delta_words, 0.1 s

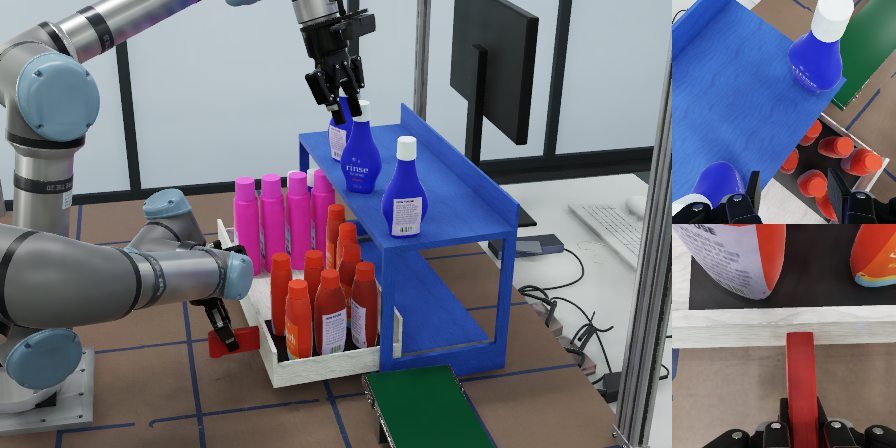R -196 939 1451, 30 95 8, 27 0 -96, 18. L 21 531 1557, 28 94 -20, -57 0 -82, 51. Camera 1005, 0 43 90, 100 0 0

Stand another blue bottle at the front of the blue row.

R right 1 up 4 tipaway 0 close 17 L right 65 up 36 near 81 tipaway 3 cw 10 tipleft 3 close 1
